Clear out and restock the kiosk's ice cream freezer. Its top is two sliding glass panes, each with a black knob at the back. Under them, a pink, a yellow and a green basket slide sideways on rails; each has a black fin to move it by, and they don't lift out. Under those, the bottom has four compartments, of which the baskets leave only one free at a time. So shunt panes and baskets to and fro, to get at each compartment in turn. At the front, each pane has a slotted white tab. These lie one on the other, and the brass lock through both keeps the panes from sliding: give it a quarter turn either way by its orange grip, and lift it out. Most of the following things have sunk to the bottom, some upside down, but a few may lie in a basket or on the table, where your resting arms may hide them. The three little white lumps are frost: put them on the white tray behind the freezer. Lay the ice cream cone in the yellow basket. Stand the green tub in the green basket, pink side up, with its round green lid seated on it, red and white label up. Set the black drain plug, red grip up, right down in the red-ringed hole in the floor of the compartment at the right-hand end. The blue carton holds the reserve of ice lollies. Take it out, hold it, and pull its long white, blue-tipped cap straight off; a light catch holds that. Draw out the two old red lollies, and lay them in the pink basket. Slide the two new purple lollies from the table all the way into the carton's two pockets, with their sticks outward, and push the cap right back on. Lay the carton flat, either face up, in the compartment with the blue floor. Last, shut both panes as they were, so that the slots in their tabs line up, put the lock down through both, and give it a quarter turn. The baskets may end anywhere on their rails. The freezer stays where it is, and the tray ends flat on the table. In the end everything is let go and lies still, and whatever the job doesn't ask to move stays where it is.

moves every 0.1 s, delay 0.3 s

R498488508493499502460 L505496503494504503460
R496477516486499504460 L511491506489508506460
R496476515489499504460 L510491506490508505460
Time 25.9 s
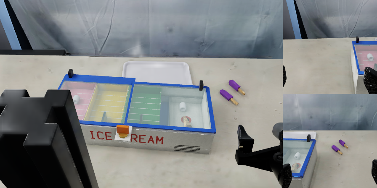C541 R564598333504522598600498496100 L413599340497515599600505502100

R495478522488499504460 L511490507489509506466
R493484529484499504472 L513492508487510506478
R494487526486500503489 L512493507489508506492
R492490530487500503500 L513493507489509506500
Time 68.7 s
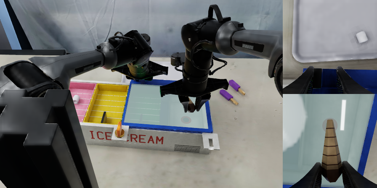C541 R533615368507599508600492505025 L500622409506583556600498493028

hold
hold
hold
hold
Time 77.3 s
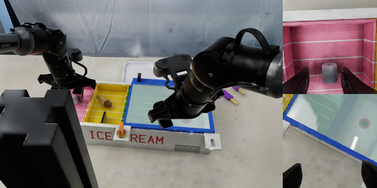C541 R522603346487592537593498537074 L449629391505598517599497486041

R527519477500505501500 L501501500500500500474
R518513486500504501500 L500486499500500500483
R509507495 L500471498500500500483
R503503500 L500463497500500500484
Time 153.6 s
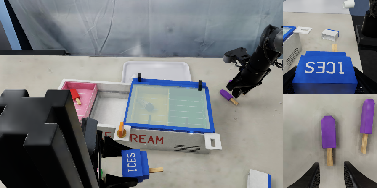C541 R580633404492598518588498547029 L496616324596528509509500400063

hold
R500508501
R500514501
R500518501
R500518503
R500514504
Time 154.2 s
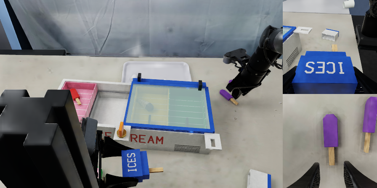C541 R580635403491598517588500547029 L496616324596528509509500400063

R500511504
R500510504
R499510504
R499510504
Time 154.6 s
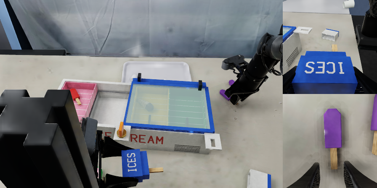C541 R580640402491598516588501547029 L496616324596528509509500400063

R499508504
R499505504
R499503503
R499502503
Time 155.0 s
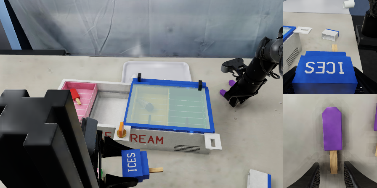C541 R580643402491598516588500547029 L496616324596528509509500400063

R499501503
R499501503
R498501502
R498501501
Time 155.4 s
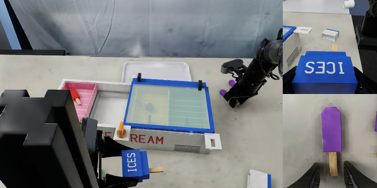C541 R580643403491598516588500547029 L496616324596528509509500400063

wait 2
R500500501501500499471
R500501500500500499471
R500501499500500500486
R500501498499500500493
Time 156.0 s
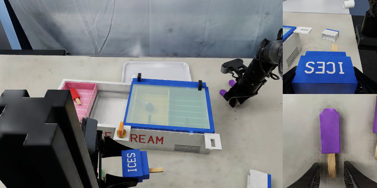C541 R580643403492598517588499547022 L496616324596528509509500400063

R500501498499500500493
R500501498499500500493
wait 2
R500479496
R500458494
R489443492502495499493
R479433494507490498493
R469435494510485497493
